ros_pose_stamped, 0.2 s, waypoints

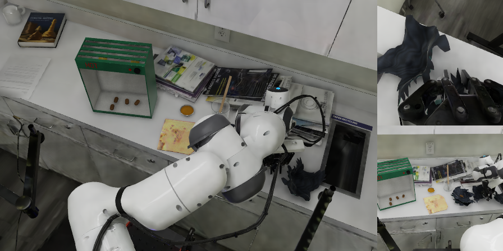R 609 -265 39, -31 -28 -91, -50 86 -10, 31. Camera -135 -285 1227, 52 28 -80, 47 -88 0
pose: {position: {x: 0.6093, y: -0.2648, z: 0.0391}, orientation: {x: 0.244, y: -0.946, z: 0.100, w: 0.188}}
gripper: {position: 0.0306}

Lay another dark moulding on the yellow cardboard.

pose: {position: {x: 0.6104, y: -0.2639, z: 0.0617}, orientation: {x: 0.244, y: -0.946, z: 0.103, w: 0.187}}
gripper: {position: 0.0004}
